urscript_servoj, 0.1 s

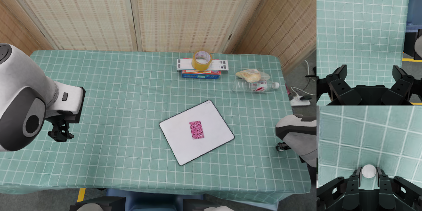R joints -40 18 -5 -143 5 161 76, 321 -586 21, -1 0 -100, -16 99 0, 26. L joints 0 -40 0 -154 1 112 45, 327 253 300, -2 1 -100, -100 1 2, 85. Camera 153 -25 863, 39 1 -92, 3 -100 0
servoj([-0.7008, 0.3144, -0.0855, -2.4977, 0.0811, 2.8041, 1.3324]) # right
rq_move(176) # right
servoj([0.0052, -0.7042, 0.0060, -2.6807, 0.0158, 1.9587, 0.7864]) # left
rq_move(0) # left

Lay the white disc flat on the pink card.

servoj([-0.6481, 0.2057, -0.1013, -2.5540, 0.0520, 2.7545, 1.3973]) # right
rq_move(219) # right
